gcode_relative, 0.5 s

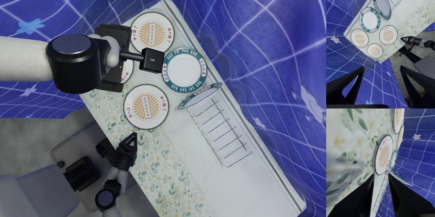R 293 4 54, 70 49 -51, 38 36 86, 34. L 401 164 421, 1 1 -100, -67 -74 -1, 89. Camera 418 -5 996, 3 4 -100, 83 -56 0

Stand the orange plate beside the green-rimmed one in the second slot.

T1 G91 G1 X5.8 Y1.5 Z-8.2 A3.7 B-1.1 C-0.9 S34.4
